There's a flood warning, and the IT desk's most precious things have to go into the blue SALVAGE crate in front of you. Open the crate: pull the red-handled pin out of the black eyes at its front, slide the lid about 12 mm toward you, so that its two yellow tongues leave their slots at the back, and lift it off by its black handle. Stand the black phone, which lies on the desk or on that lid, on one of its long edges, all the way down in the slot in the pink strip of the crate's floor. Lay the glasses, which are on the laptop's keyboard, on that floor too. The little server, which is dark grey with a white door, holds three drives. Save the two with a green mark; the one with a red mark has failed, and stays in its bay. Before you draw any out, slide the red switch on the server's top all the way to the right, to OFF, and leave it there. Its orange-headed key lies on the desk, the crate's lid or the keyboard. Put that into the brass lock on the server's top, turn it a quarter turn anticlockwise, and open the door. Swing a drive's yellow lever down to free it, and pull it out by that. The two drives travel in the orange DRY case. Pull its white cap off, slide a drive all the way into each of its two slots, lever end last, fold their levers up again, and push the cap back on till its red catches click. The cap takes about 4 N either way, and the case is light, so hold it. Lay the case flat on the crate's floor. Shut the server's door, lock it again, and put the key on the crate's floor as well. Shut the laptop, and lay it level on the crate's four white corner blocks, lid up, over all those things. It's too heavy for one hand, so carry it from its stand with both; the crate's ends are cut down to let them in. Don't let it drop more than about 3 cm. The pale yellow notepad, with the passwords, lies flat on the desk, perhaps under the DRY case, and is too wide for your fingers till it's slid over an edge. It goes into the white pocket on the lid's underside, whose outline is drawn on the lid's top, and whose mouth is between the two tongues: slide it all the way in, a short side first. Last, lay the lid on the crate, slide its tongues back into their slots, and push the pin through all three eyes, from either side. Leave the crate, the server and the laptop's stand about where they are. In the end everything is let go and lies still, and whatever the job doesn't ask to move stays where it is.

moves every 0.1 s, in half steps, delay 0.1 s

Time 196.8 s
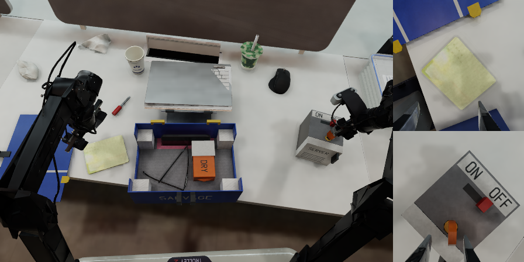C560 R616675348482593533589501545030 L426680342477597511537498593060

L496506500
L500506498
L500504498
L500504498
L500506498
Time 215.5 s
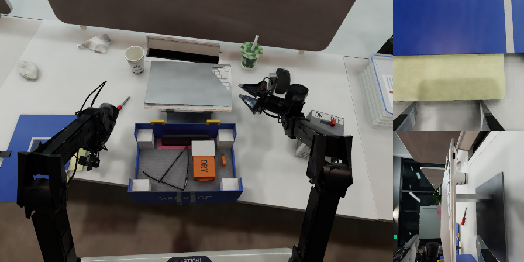C560 R546686392417513554514599498054 L414715342450587500500500600065

R498498496
R498500494
R500502494
R498502494
hold
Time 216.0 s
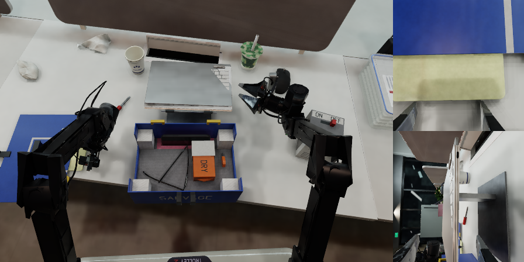C560 R546685392416511553513599500054 L414715342450587500500500600065

hold
hold
hold
L498484498494508506500
L498468498487518513500
L494464498481528515500
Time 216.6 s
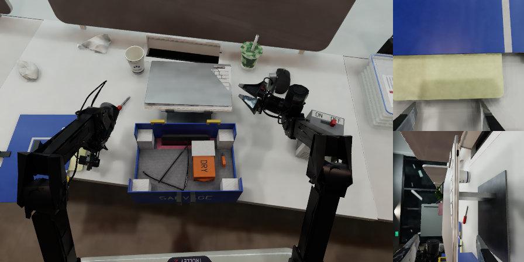C560 R546685392416511553513599500054 L414714343449586500502501600065

L492470496475534513500
L490476496471538511506
L492478498471538511506
L492480498469538511506
L492482498470538509500
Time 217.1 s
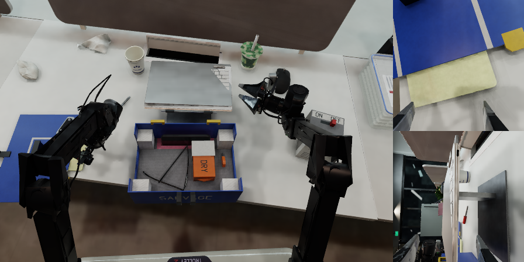C560 R546685392416511553513599500054 L414707342442582499526519595071

L492488498468538509505
L494490498468538509500
L494492500468538509505
L494496500466538508500
L494498500466538506505
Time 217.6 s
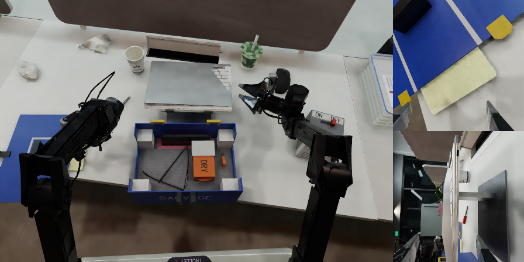C560 R546685392416511553513599500054 L413704342438579499549540577078

L494498500466536506500
L492498500468536507505
L492500500468536509500
L492502500468538509500
L490504498466538508500
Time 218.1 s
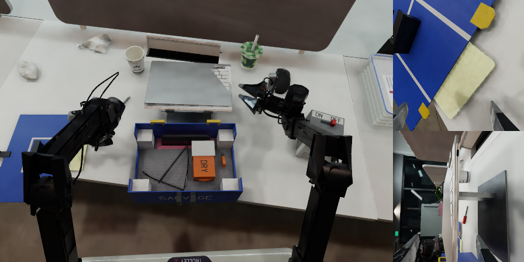C560 R546685392416511553513599500054 L412703342435576498566557549085

L488504499466536508500
L488504499468536509500
L488506499467536511500
L488506499467536511500
L484512503477528511500
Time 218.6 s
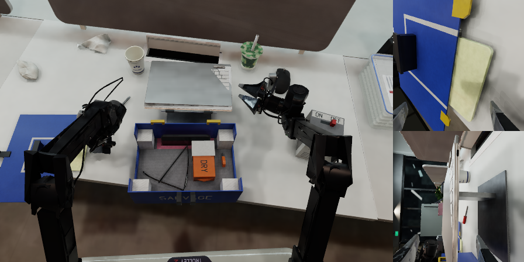C560 R546685392416511553513599500054 L410704342431572498571569514085

L482522503484518509500
L470514503493508516500
L460506502497504522500
L452500502497502520500
L454500502497500514500
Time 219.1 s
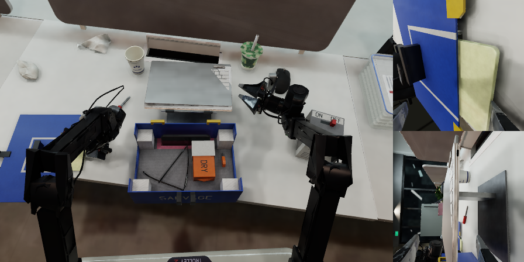C560 R546685392416511553513599500054 L404706342424565500565576501085

L462500502498500510500
L468500501498500508500
L474500501500502506500
L476500501
L482496503
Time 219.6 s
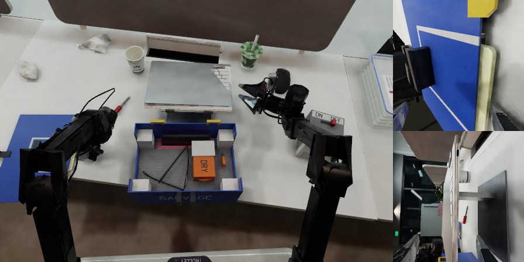C560 R546685392416511553513599500054 L397707341421561499561579500085

L482494503
L480496501
L480496501
L484496503
L488496503
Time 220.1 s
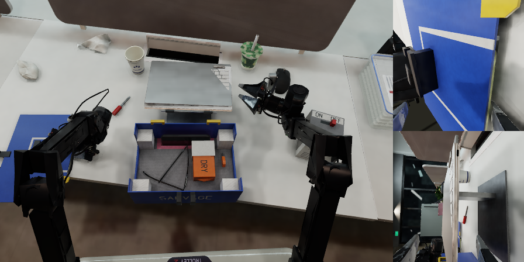C560 R546685392416511553513599500054 L394707342421561500561579500085

L492496502
L496496502
L496496502
L496496502
L496494502
L496494502
L496496500
L496496500
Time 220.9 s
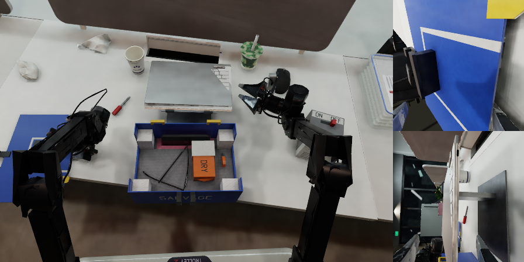C560 R546685392416511553513599500054 L393707342420561499561580500085

hold
hold
L518496499
L538494498
L546452498
L542420498500498496500
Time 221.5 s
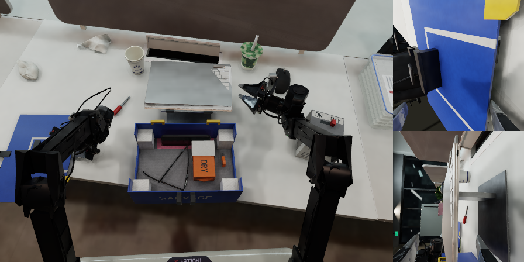C560 R546685392416511553513599500054 L396704342419559501559581501085

L536436506503496480500
L539470514506496464500
L545504522506498452500
L545510524504498450500
L547510526506500450495
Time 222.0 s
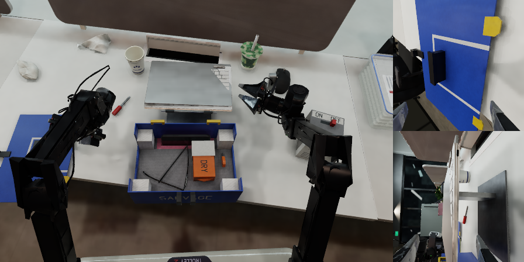C560 R546685392416511553513599500054 L404692347431573504573568507085

L547510528506500452495
L549514528506500452494
L549512530506500450500
L551512528506500450500
L551510528506502450500
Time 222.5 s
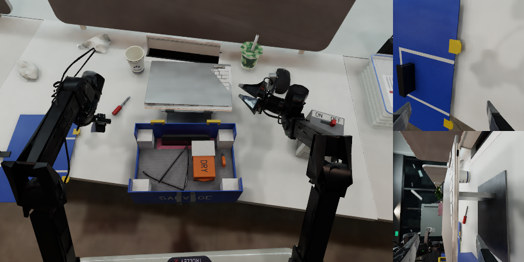C560 R546685392416511553513599500054 L412691355459590510591540514078

L551510530506502450495
L553508532508502450495
L555508533508502450494
L556504535508502448500
L556504535510502448500
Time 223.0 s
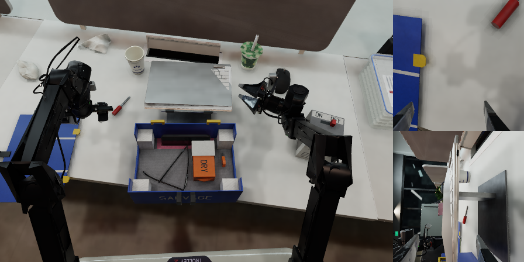C560 R546685392416511553513599500054 L420691362490598518598508517071

L556502535510502448500
L554500537510500448495
L556498539510500448495
L556496537512502449494
L556494539512502449500
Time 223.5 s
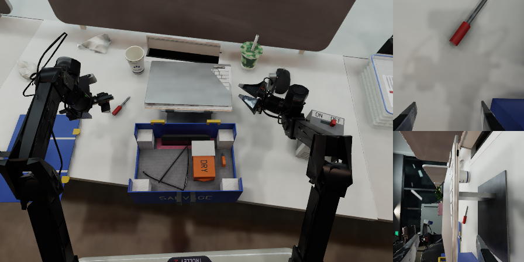C560 R546685392416511553513599500054 L429690369521594526595474517065

L556494539512502447500
L556494537512502447500
L556490537512502447495
L556488537512502447495
L556488537512502447495
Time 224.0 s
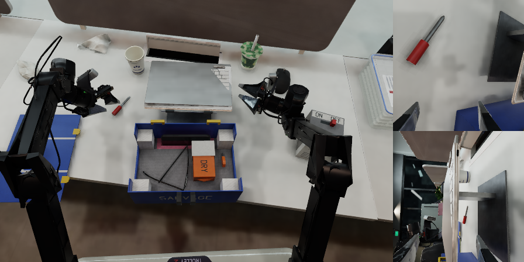C560 R546685392416511553513599500054 L438689377550579535581443515060

L554486537514502447500
L552484536514504447500
L550482534514504447500
L551480532514504447500
L551478532514506447500
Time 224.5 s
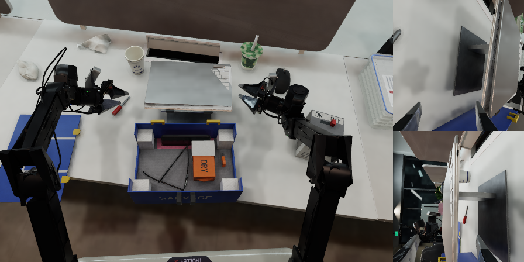C560 R546685392416511553513599500054 L446689385571555543556418511056

L549478530514508451500
L545480522512508456500
L539480514512508462500
L528482505509508474500
L524484501507510478500
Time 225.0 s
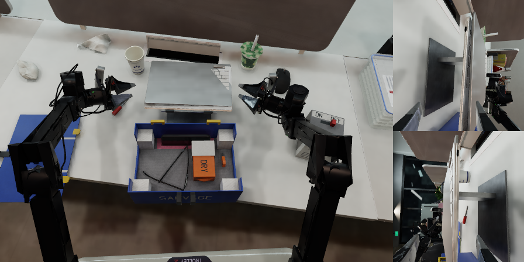C560 R546685392416511553513599500054 L453687393582530549531405505056

L524488501505510480500
L526492499505510478500
L526492499505510480500
L526490499507512480500
L522492497507512482500
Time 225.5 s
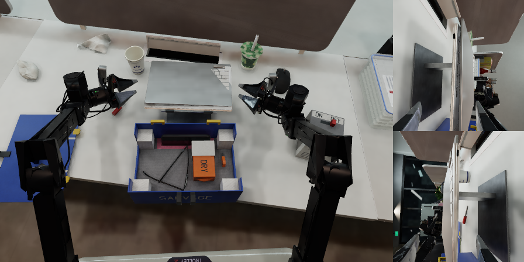C560 R546685392416511553513599500054 L456686396584518551520402502056

L518494491505512488500
L515496489502510492500
L513496487502510496500
L513498487502510496500
L513500487502512496500
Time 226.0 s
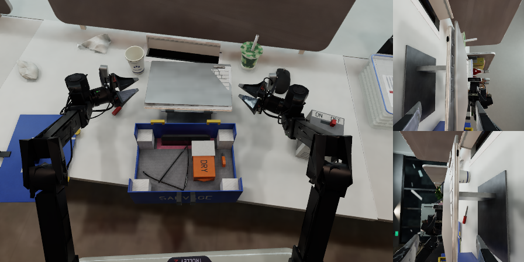C560 R546685392416511553513599500054 L457685397585513551515401501056

L513498487502512496500
L509500488502508498500
L504498494
hold
hold
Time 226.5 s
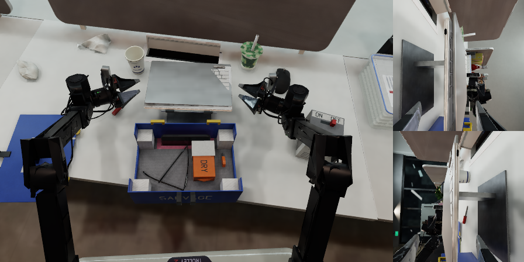C560 R546685392416511553513599500054 L458685395587511548513401500056

hold
hold
hold
R483502511 L518502509
R471504521 L533502518
R467506525 L539504520
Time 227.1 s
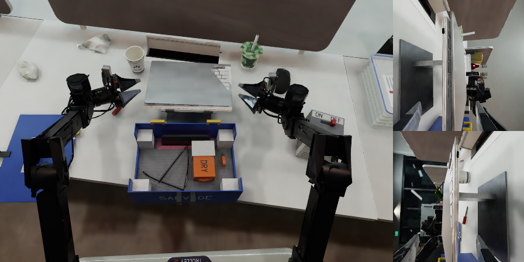C560 R545686393416511553513599501054 L460685396588511547513401498056

R477504513 L523506515
R485504511 L511506515
R487502513 L511506515
R487502515 L513506515
R485502513 L517506513
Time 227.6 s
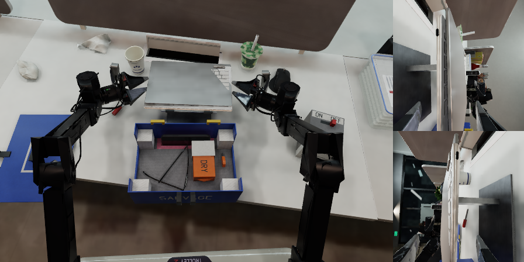C560 R540686396416511553513599501054 L466685398588511546513401498056

R483502511 L514504511
R485502511 L512506511
R487502511 L511506513
R492502508 L508506510
R496502506 L504506506
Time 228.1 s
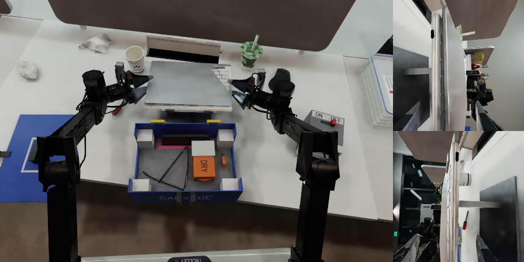C560 R537687398416511553513599501054 L470685400588511546513401497056

R498500504 L498504506
R500500504498500500486 L498504506498498500484
R498500502498500500486 L498504504498498500484
R498500502498500500492 L498506504496498500491
L498504504
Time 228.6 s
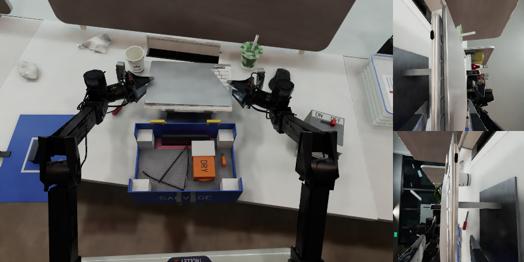C560 R537687398416511553513599500042 L470686401588511546513401498041

hold
hold
R500500500500500500485 L498500500500500500485
R500500500500500500485 L498500500500500500485
R500500500500500500491 L500500500500500500491
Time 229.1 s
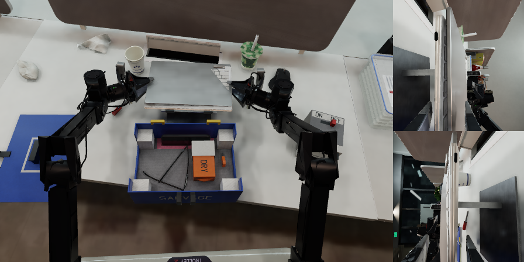C560 R537687398416512553513599500031 L470686401588511547513401499031

hold
hold
hold
hold
R500500500500500500485 L500500500500500500485
R500500500500500500485 L500500500500500500485
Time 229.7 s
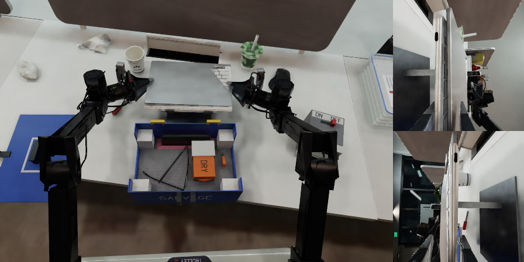C560 R537687398416512553513599500023 L470686401588512547513401499023

R500500500500500500491 L500498500502500500491
R500494500 L500496500502500500493
R500494500 L500496500502500500493
R500494500 L500496500502500500493
R500494500504500500488 L500496500502500500482
R500494500504500500488
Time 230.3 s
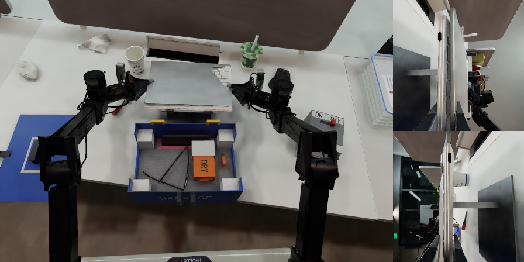C560 R537688399416512553514599498011 L470687401588512547513401500019

R500492500504498500491
R500492500504498500491
R500492500504498500491
R498494500
R498494500
R498494500
R500494500
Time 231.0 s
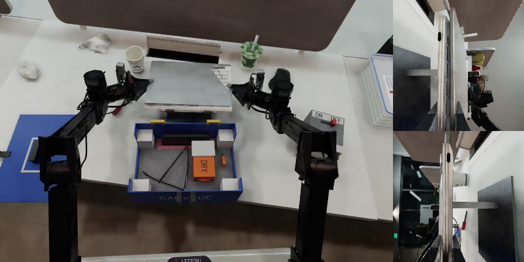C560 R537688399416512553513599499010 L470687401588512547513401500019

R500494500
R498494500
R498494500
R500496500
R500496500
R500496500
R500496500
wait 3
R498474500 L502476498
R500452500 L500454498
R500434498 L500436498
R500418498 L502420498
R499424472508500500491 L499424472508500498490
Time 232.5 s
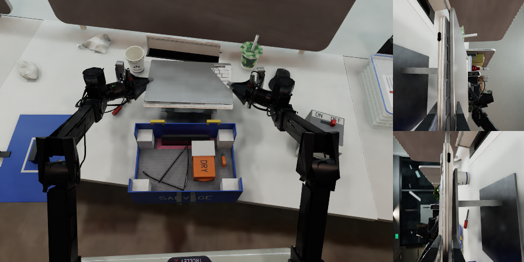C560 R537684398416514552513599496010 L470683401587513547514401503019

R498438446506500500491 L499440444506500500490
R497464430 L497466426
R497480426 L497482424
R497484442508500500491 L499484440508500498490
R499482444508500500491 L497484440508500498490
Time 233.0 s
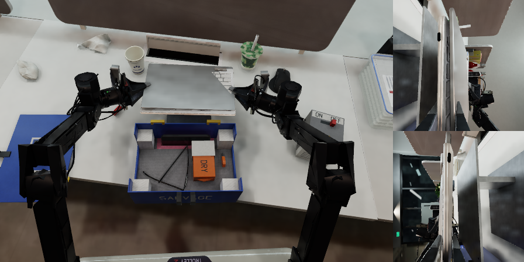C560 R536678385415514551514599495010 L469677387587514548514401504019

R497480436510500500491 L497482432508500498490
R499480444508500500491 L499480440508502498490
R499482444508500500491 L499482442508502498490
R497484434508500500491 L497486432506500498490
R499488442506500502491 L499488438
